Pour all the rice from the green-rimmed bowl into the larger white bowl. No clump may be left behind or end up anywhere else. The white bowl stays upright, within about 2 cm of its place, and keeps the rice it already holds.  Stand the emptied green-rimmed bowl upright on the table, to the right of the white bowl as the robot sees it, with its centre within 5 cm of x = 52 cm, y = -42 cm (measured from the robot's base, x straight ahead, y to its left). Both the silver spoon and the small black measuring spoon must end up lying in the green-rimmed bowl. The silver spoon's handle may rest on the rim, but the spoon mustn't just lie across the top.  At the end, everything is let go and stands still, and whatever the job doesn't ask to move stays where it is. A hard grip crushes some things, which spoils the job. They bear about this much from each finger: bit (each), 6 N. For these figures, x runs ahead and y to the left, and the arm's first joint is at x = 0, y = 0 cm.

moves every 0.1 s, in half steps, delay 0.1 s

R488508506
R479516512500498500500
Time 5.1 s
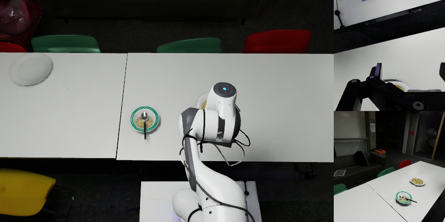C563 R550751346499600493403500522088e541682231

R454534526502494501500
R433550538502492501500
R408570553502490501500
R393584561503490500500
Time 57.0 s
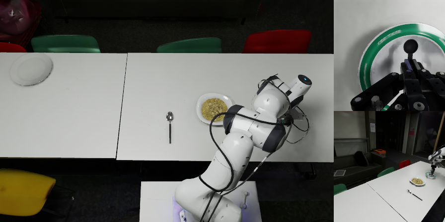C563 R652829405487599489401487499006e583707340

R491542530509500501494
R491538530509500501494
R489536529508500503494
R489532526508500503494
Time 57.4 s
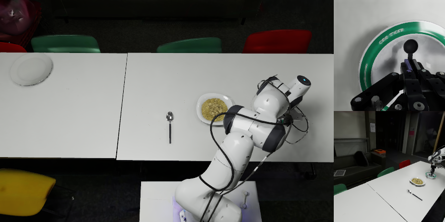C563 R652831406487599489401487499006e583709341

R489532526508502503494
R489530526508502503494
R489530526508502503494
R491528523506500502494
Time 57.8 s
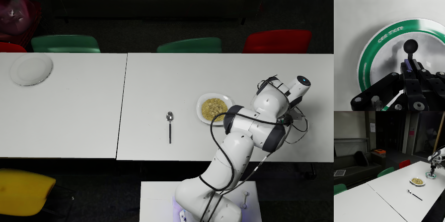C563 R651832407487599490401487500006e584710341

R495520514
R500510507
hold
R502494501
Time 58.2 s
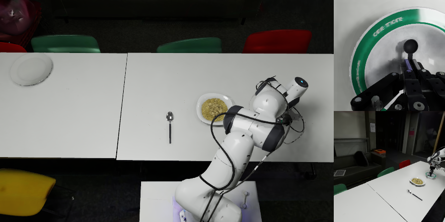C563 R650836409486599492401486500006e584712342

R500494500
R497496498
R495498497
R495498497
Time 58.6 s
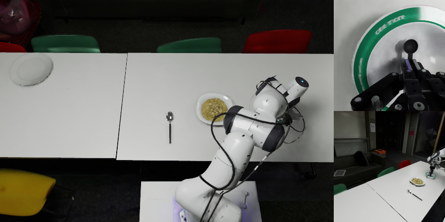C563 R651836410487599493401486500006e584712342

R495498497
R496498495
R496498495
R496498495
R496498495
R496498495
R496498495
R498498496
R497496498
R498496499
R498496499
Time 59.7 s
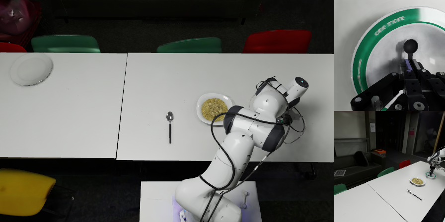C563 R651836409486599492401486499006e584712342

hold
hold
hold
hold
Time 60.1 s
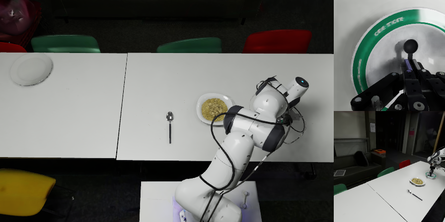C563 R651835409486599492401486499006e584711342

hold
R500500500500500500518
R500500500500500500518
R500500500500500500517
R500500500500500500508
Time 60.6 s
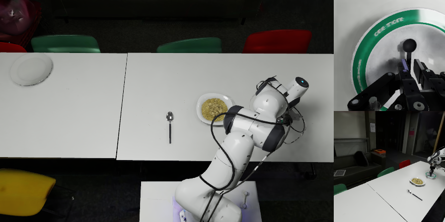C563 R651835409486599492401486499019e584711342

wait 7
R500484500
R500468500
R498434499
R497406498
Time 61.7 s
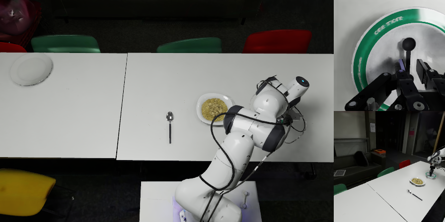C563 R651833410486599493401486499024e584710341

R465386487498500499536
R435378478498500496536
R388414464497500493533
R352450453497502490524
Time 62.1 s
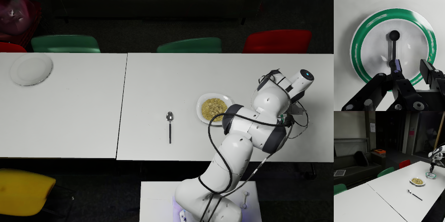C563 R645818411485599495401484498040e579701337

R332482446497504488516
R325500442498504486507
R328504441499504487500
R333500442502504487500
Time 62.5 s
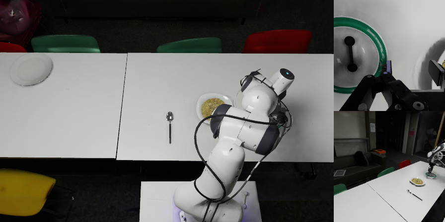C563 R620814406486599495401486497060e567687330

R337496445502504487500
R338492448503506485500
R339492454505506486500
R339492457505504486500
